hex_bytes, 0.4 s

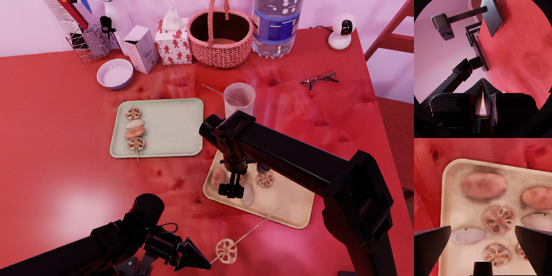R 12 714 278, 0 100 -1, 21 0 98, 85. L -62 676 53, 87 30 -39, -14 91 40, 1. Camera 778, -8 87 49, 100 9 0

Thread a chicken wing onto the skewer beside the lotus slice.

9CA80187D80080080004A800800800800800800FFF
